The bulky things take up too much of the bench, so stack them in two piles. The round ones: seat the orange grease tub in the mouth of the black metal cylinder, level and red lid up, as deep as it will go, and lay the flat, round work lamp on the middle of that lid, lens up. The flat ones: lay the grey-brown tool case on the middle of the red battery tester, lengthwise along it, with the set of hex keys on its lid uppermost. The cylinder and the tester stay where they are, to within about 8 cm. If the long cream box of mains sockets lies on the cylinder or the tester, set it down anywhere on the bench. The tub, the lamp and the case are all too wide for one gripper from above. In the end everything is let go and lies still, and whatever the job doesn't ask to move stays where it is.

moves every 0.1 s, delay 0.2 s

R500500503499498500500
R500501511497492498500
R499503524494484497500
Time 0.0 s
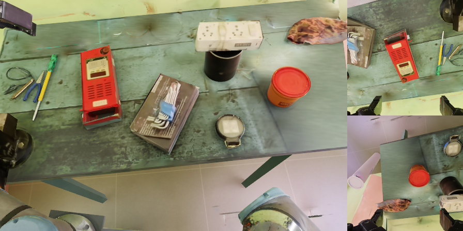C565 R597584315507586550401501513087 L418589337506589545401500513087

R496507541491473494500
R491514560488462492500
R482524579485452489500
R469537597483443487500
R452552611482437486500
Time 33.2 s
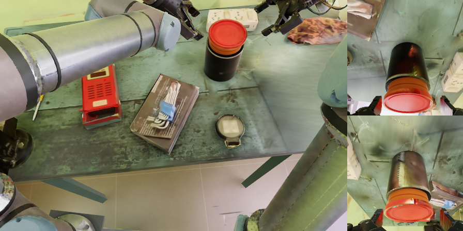C565 R556640388426567495507500400088 L515640386566575504494499600088

L485528497508518512500
L481533496509523513500
L477537494510527515500
L473540491510531516500
L470542489509534516500
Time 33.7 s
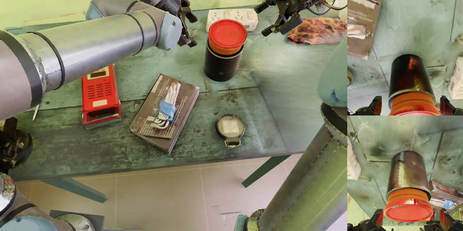C565 R556640388426567494507499400088 L511648385558582499512492599088

L467542487508537516500
L464541485507539515500
L462539483505540514500
L461537481504541513500
L461534480502541512500
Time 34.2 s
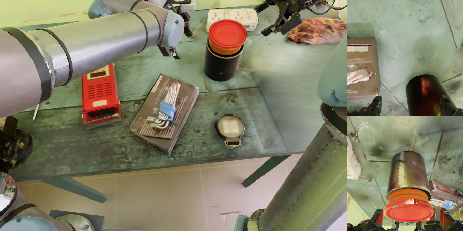C565 R556640388426567494507499400088 L502661381541590489549488587088

L462530479500541511500
L463526480499539509500
L465522481498536507500
L469518482497533506500
L473514484497528504500
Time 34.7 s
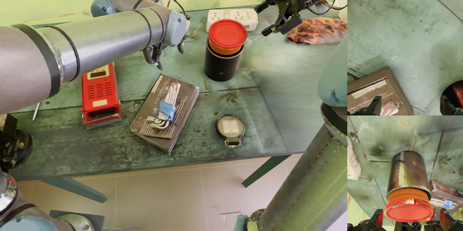C565 R556640388426567494507499400088 L490671375523594477581495559088

L478511487497523503500
L484507491497517502500
L489504495498511502500
L493502497499506501500
L496501499499503501500
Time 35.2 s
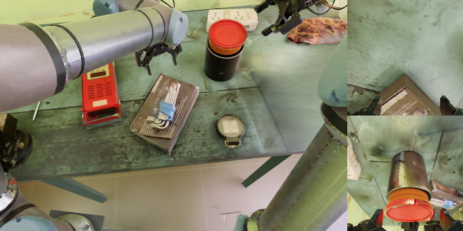C565 R556640388426567495507499400088 L483675371513594469593499536088

hold
hold
R499499497
R495495490499503498500
R490490479497506496500
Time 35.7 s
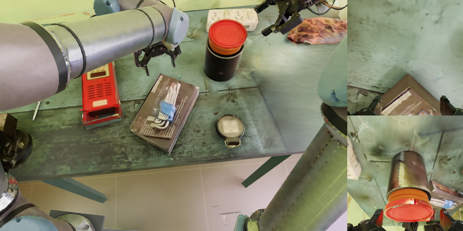C565 R556640388426567495507499400088 L482675370511594468594500534088

R484485464496510494500
R477482449495514492500
R472481434494518490500
R467484421493521489500
R464489411493524489500
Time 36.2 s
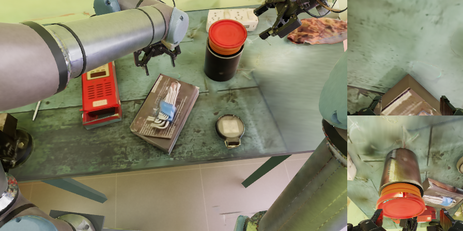C565 R552636379429571499497496400088 L482675371511594468594501534088

R462496404493527489500
R462504400494528490500
R463513400495529491500
R466520403497529492500
R470525411498527494500
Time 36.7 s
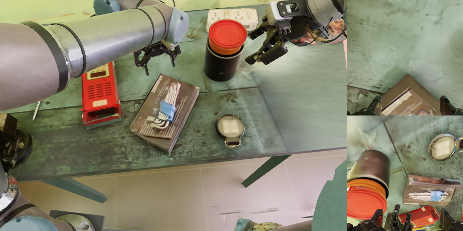C565 R541634352439579511471490405088 L482675371511594468594501534088

R475527422499524496500
R480526436499520497500
R486521453499515498500
R491515470499510499500
R495509483500506499500
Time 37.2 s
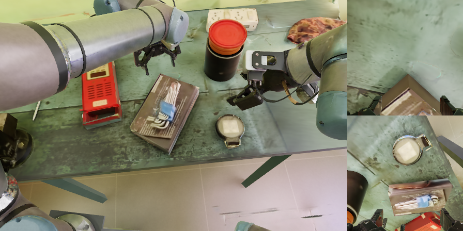C565 R532640328448582524447491416088 L482675371511594468594500534088

R497505491
R498503496
R499502498
hold
hold
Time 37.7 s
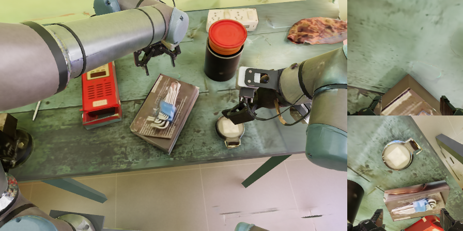C565 R531643323450583526443491419088 L482675371511594468594501534088

hold
R499501499
R497503499498500500500
R493507498496502499500
R489512497494503498500
R485517497492505496500
R480521496490507494500
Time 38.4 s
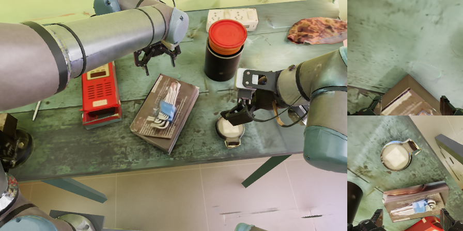C565 R530644323451583525442490419088 L482675371511594468594501534088

R476525495489509493500
R472528494489511492500
R469530493490513490500
R465532491490515490500
R462534490492516489500
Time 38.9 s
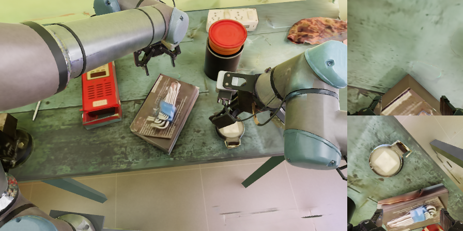C565 R523651321458589520434486426088 L482675371511594468594501534088

R460534488493518489500
R458534488495519489500
R457533486497519490500
R456531485499520491500
R455529484501520492500
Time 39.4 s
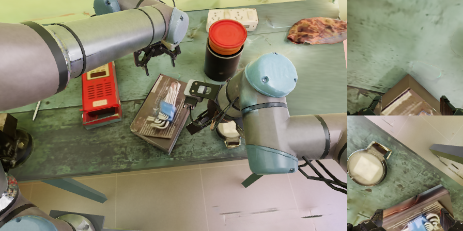C565 R511661318472594519421488440088 L482675371511594468594501534088

R456527483503520493500
R457524482504519494500
R460522482505518496500
R463519482506516497500
R467516483506515499500
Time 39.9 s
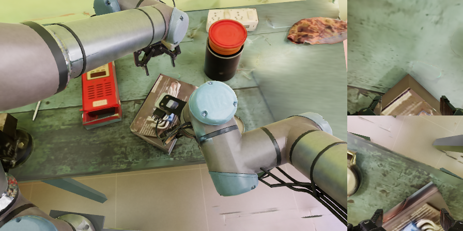C565 R498669313484596525409496458088 L482675371511594468594501534088

R472513485505512499500
R477510487504510500500
R483507490503507500500
R489505494502505500500
R494503497
